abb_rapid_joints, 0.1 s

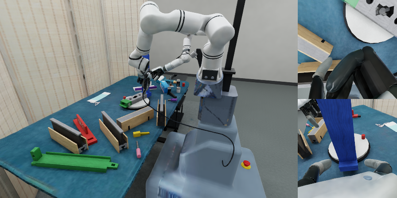R joints 55 -71 -9 -107 -32 65 27, 425 -202 138, 23 87 -44, 94 -32 -14, 66, tips -4 83 135, -13 139 153, -15 87 76, -34 79 72, -51 80 66. L joints -67 -67 -4 -91 116 33 -2, 363 64 141, -9 -4 -99, 21 -98 2, 63, tips 5 81 136, 19 136 152, 21 87 84, 37 78 73, 54 80 67. Camera 1 906 486, 34 -85 -40, -93 -37 -1
T_ROB_R: MoveAbsJ [55.4,-71.3,-9.0,-106.9,-31.8,64.8,26.6], vmax, fine, tool0;
T_ROB_R: g_MoveTo 66.4;
T_ROB_R: Set_thumb [-4.5,83.3,135.1];
T_ROB_R: Set_index [-13.5,138.9,153.0];
T_ROB_R: Set_middle [-15.4,86.8,76.4];
T_ROB_R: Set_ring [-34.2,78.7,72.5];
T_ROB_R: Set_little [-51.4,80.2,66.2];
T_ROB_L: MoveAbsJ [-66.9,-66.9,-3.6,-90.6,116.4,33.4,-2.3], vmax, fine, tool0;
T_ROB_L: g_MoveTo 62.7;
T_ROB_L: Set_thumb [5.0,80.8,135.8];
T_ROB_L: Set_index [19.4,136.4,151.6];
T_ROB_L: Set_middle [21.2,86.7,83.7];
T_ROB_L: Set_ring [37.0,77.7,72.6];
T_ROB_L: Set_little [54.3,80.3,67.3];

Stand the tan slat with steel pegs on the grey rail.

T_ROB_R: g_MoveTo 69.5;
T_ROB_R: Set_thumb [-4.5,83.6,134.9];
T_ROB_R: Set_index [-13.5,138.4,153.0];
T_ROB_L: MoveAbsJ [-69.7,-64.1,2.7,-89.0,126.7,43.2,-6.4], vmax, fine, tool0;
T_ROB_L: g_MoveTo 48.9;
T_ROB_L: Set_thumb [4.4,83.7,133.3];
T_ROB_L: Set_index [19.9,132.5,151.3];
T_ROB_L: Set_ring [37.0,77.7,72.5];
